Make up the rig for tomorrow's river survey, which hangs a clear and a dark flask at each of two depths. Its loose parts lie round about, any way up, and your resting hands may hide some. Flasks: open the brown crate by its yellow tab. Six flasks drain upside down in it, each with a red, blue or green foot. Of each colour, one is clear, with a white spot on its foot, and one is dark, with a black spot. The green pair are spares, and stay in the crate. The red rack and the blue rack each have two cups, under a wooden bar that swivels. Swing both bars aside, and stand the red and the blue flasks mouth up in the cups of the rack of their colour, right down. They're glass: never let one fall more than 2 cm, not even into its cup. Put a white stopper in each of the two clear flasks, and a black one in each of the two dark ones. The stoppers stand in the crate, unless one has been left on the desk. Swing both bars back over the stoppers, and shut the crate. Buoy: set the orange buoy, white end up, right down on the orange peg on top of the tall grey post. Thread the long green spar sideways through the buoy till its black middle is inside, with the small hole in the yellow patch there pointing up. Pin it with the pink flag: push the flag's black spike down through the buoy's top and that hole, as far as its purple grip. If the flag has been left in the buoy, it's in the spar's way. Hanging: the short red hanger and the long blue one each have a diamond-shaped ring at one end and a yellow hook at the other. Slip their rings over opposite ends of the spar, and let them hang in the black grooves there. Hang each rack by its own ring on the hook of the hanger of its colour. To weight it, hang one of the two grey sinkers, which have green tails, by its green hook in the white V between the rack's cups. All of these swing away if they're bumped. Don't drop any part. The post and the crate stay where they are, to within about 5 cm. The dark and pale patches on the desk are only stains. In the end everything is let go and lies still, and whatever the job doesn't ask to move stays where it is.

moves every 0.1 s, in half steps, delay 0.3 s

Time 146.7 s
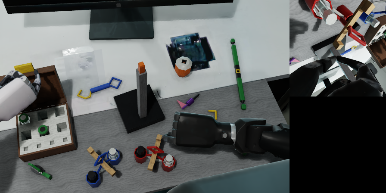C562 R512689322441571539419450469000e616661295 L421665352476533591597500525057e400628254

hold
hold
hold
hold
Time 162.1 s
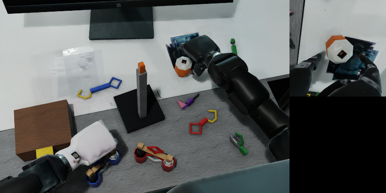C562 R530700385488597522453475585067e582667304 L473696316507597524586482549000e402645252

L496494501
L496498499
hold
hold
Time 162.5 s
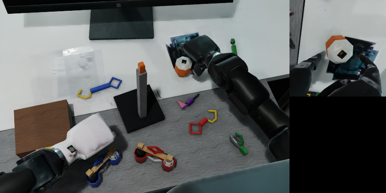C562 R530700385488597522453475585067e582667304 L472690318507596526585481549000e401643252

hold
hold
hold
hold
R496512501
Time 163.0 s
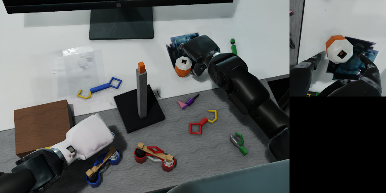C562 R530700385488597522453475585067e582667304 L471690318507597525585481549000e401643252

R492524500500498498500
R491528502
R491524502
R495522503
R495520503
R495514503
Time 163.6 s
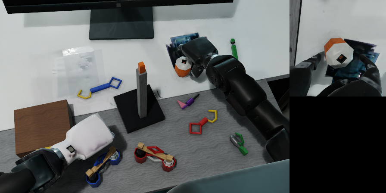C562 R529703386488597522453475585067e580668304 L471690318506597525585481549000e401643252

R498506502
R498500502502498498468
R500498500502498498468
R500500500500500498485
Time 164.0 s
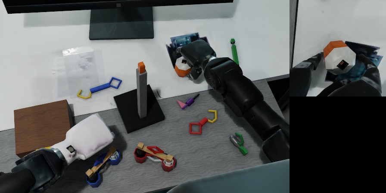C562 R529707387488597521453475585067e578668304 L471690318506597525585481549000e401643252

R502502500500500498493
R500502500500500498493
R500500500500500500493
R502490500
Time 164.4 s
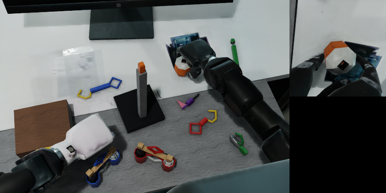C562 R528706387488597522453475584051e578668304 L471690318506597525585481549000e401643252

R502478500
R502464500
R502454502
R491420504503498505490
R479390504503496507490
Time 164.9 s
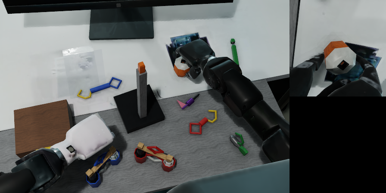C562 R528705386488597521452476584051e578667304 L471690318506597525585481549000e401643252

R457364500504488509490
R442356492504482511490
R436358483504478511490e478450526
R433360476504476511490e474448525
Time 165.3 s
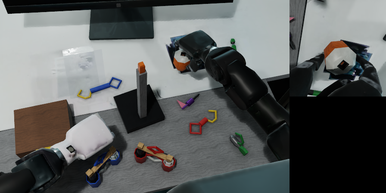C562 R526692385487597520450476583051e580663306 L471690318506597525585481549000e401643252

R434364464504476511490
R432368454505472507490
R437370447505470505490
R444372442505470503490
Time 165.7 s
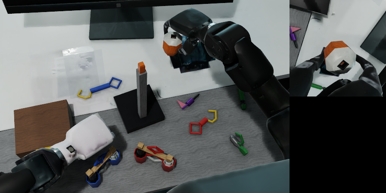C562 R516669381479596518441473576051e577654311 L471690318506597525585481549000e401643252

R451374431506470501490
R454376423506470499490
R460384414507468497490e503412515
R466390407509466494490e510406512
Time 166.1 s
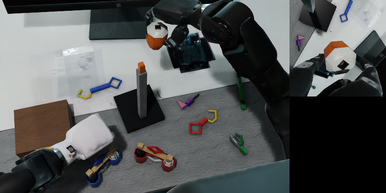C562 R505648370475596513428472563051e574643315 L471690318506597525585481549000e401643252

R485438423510472490490
R492480431508476491490
R494508458505486495490
R499516485e528484502
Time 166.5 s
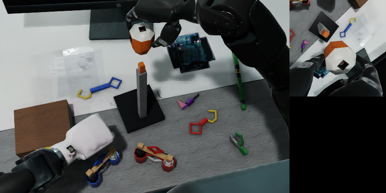C562 R497629353475596510414474544051e573631317 L471690318506597525585481549000e401643252

R500512498e533474500
R511510508
R507498506
R502500500
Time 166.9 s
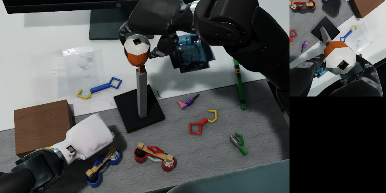C562 R495630345478597510410476536051e574628318 L471690318506597525585481549000e401643252

Re514484501
Re514482501
R504496501
R502492500
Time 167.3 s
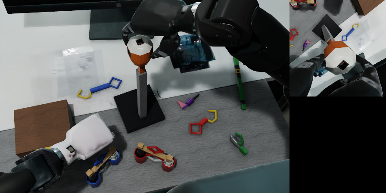C562 R496631346478597511410476536051e577626318 L471690318506597525585481549000e401643252

R498494498
R498496498
hold
hold
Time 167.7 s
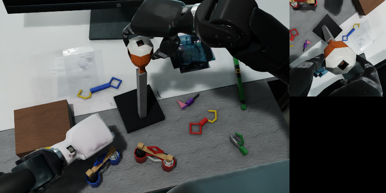C562 R496632346479597511410476537051e579624318 L471690318506597525585481549000e401643252

hold
hold
hold
R502504500498502502490
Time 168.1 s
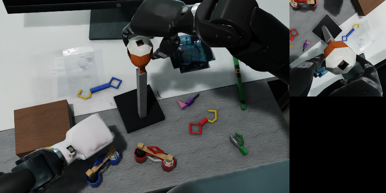C562 R496632346478597511410476536051e579624318 L471690318506597525585481549000e401643252

R504508503497504504490
R504512503
R502512500e515494499
R502514500e515492499
R505512503
R502506502
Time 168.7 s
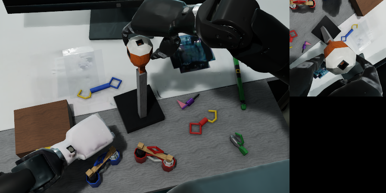C562 R496631345476597510411474538051e579625318 L471690318506597525585481549000e401643252

R500508500
R500512500
R500518500
R500518500
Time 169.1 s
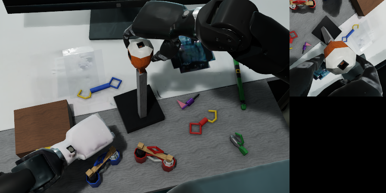C562 R496633346476597510411474538051e581624317 L471690318506597525585481549000e401643252

R502520500e508502500
R502524502e508502500
R500500500500500500490
R500500500
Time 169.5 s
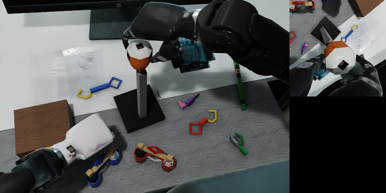C562 R496634345475596511411473537051e581625317 L471690318506597525585481549000e401643252

hold
R500508498
R502502500
R502496500
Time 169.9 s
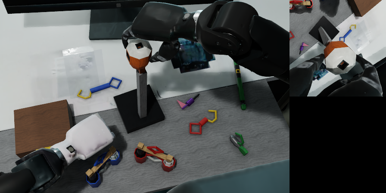C562 R495634345474596511412471537051e582624317 L471690318506597525585481549000e401643252

R500492500
R500490500
R500490500
R500490500
R500494500
hold
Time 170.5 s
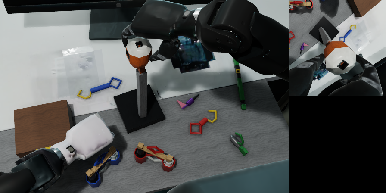C562 R495632345474596511412472538051e582623317 L471690318506597525585481549000e401643252

hold
hold
hold
hold
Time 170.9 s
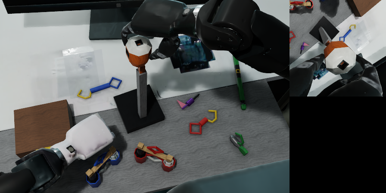C562 R495631345474596511412472538051e582622317 L471690318506597525585481549000e401643252

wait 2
R506504501498498498490
R510508502497498493490
R507508504
R502508502
R500506500
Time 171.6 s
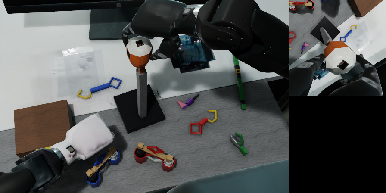C562 R496632345476596510411474537051e582622317 L471690318506597525585481549000e401643252

R500506500
R500506500
R500506500
R500504500
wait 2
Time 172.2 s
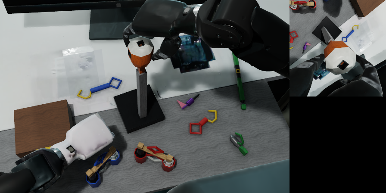C562 R496632346477597509411475538051e582622317 L471690318506597525585481549000e401643252

R502502502
R504502503
R504502501
R502502500
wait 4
R500502500
R500504500
R500508500
R500510500
R498508500
R498508502
R498510502
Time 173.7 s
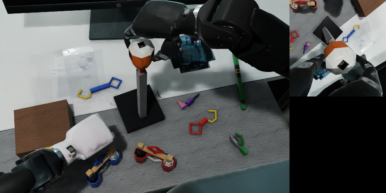C562 R497634346477597508411476538051e582622317 L471690318506597525585481549000e401643252

R498514500
R498514500e504500499
R498516500e504500499
R500514500
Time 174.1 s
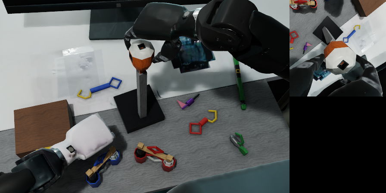C562 R497635346477597509411476538051e582623317 L471690318506597525585481549000e401643252

R500510500
R500510500
R500514500
R500512500
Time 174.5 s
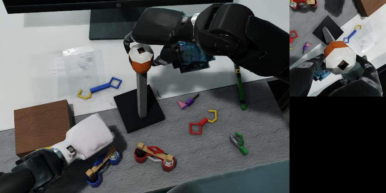C562 R497638346478597509410476537051e583624317 L471690318506597525585481549000e401643252

R500514500
R498516500
R498514500
R498508500
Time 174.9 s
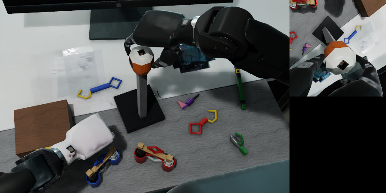C562 R497640346477597509410476537051e584625317 L471690318506597525585481549000e401643252

R500506500
R500506500
R500506500
R502506500
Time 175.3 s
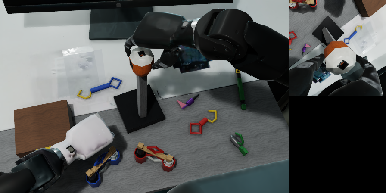C562 R497641346477597509410475537051e584626317 L471690318506597525585481549000e401643252

R500500500
hold
hold
hold
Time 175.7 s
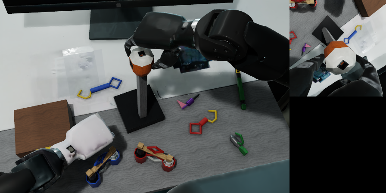C562 R497641346477597510410475537051e584626317 L471690318506597525585481549000e401643252

R498500500500500500535
R498500500500500500535
R498500500500500500521
R500494500502500502505
R500494500
hold
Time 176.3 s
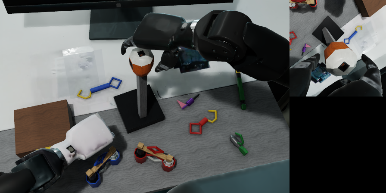C562 R497642346477597509410476537073e584626317 L471690318506597525585481549000e401643252

hold
R504486499
R506474499
R507466497
R507462497
R510462500502500500460
R514464501504500501460
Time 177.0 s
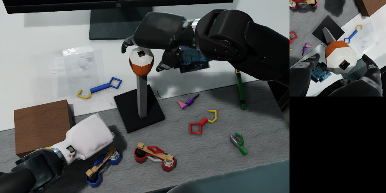C562 R497640346477597509410476537074e584626317 L471690318506597525585481549000e401643252

R524476511510502502475
R534494521512504500494
R542500527514504501494
R543506529514506501494
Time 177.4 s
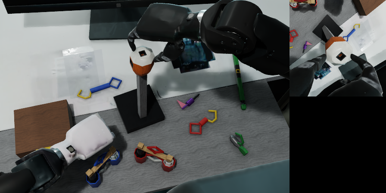C562 R499635346476597511411474537042e585623317 L471690318506597525585481549000e401643252

R545510530514508501504
R547516532514508501500
R552522535515510499500
R556528536513512497500
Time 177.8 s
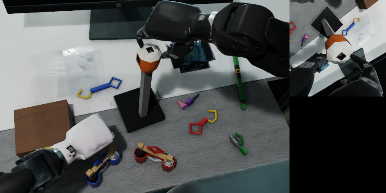C562 R503634347475595520411469533042e591623316 L471690318506597525585481549000e401643252

R573546533517510495500
R580550526527506497500
R602570521528506493500
R500500500500500500500
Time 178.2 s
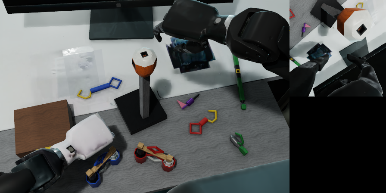C562 R512637354476592532413466535031e598626314 L471690318506597525585481549000e401643252

R500500500500500500500
R486478499511496504500
R508498500506498501500
R508508502
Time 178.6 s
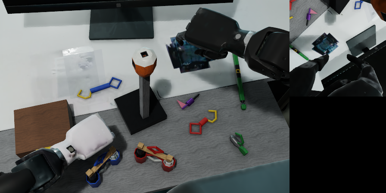C562 R522643357480588542413464534031e608631310 L471690318506597525585481549000e401643252

R502502500
hold
hold
R497520505491506504500
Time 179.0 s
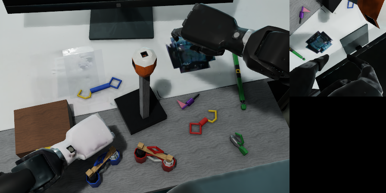C562 R520641357477586545414460531031e607631310 L471690318506597525585481549000e401643252

R493538515482512509500
R492568521471518514470
R488588518464522517470
R491608514458524518495
R490616510453526519500e464592487
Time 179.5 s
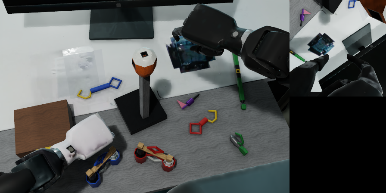C562 R521645360477588541417460539020e606634310 L471690318506597525585481549000e401643252

R491622504451526519500e463598480
R489628494451526519500
R491630484452526515500
R493628476452524515500
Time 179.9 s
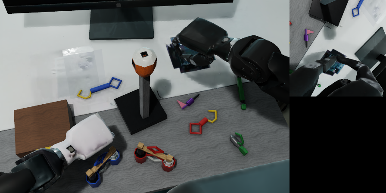C562 R520663364471593521430464562000e601646309 L471690318506597525585481549000e401643252

R492626470453524513500e463586462
R493626466454524513500e458586457
R483616462461518510500
R481606462470514508500
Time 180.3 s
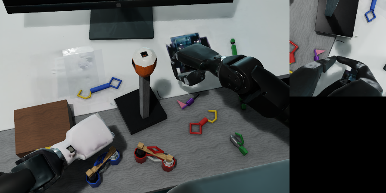C562 R519686362463593498445480581000e596661305 L471690318506597525585481549000e401643252

R482580470481508504500
R480564476489504504500
R487536485e476530479
R492516490e480520486
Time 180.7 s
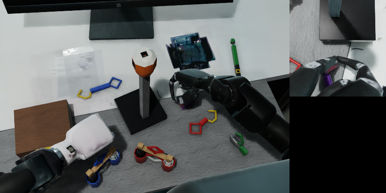C562 R518706357457589483456496590000e590673298 L471690318506597525585481549000e401643252

R493502494
R495500497
hold
hold
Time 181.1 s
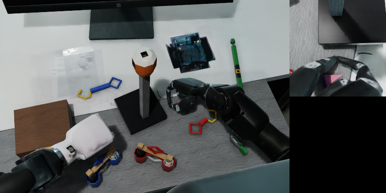C562 R516712355456588481458499591000e587677295 L471690318506597525585481549000e401643252

hold
hold
hold
hold
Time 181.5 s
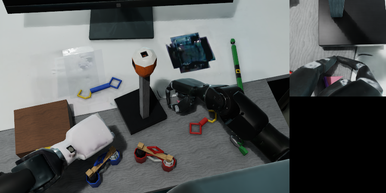C562 R516712355455587481458499591000e586678295 L471690318506597525585481549000e401643252

R496506499
R491510496
R485512493
R483514493
R483508493e473520484
R484504491e471522482
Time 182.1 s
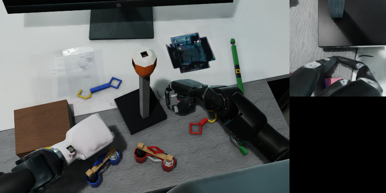C562 R515713354455587480458499591000e585678295 L471690318506597525585481549000e401643252

R479500483500500508500
R479500482504502509500
R487502481507504507500
R482500476507504507500e482536460
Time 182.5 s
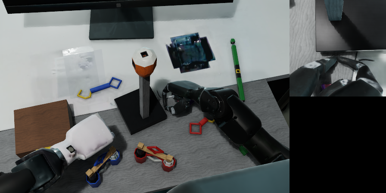C562 R513714354456588481458499591000e582681292 L471690318506597525585481549000e401643252

R481502474507502507500e475538454
R474502468504502509500
R472502466504500509500
R467502463504498509500
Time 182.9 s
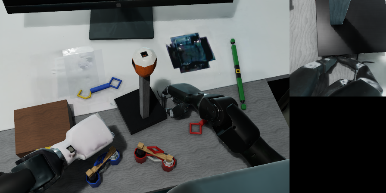C562 R512714353453587489463492592000e581685288 L471690318506597525585481549000e401643252

R468502465500494508500e463528460
R465502462500494508500e456528456
R459502459500496512500
R459502461498494510500
